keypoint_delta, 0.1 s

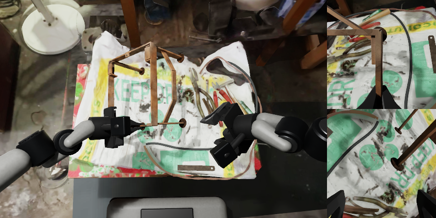R 125 582 167, -58 80 15, -55 -52 65, 68. L -63 610 188, 85 49 19, 5 28 -96, 4. Camera 833, 0 93 37, 100 0 0

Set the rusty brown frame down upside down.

R494513493475485509501490508 L498508507514474499515474490
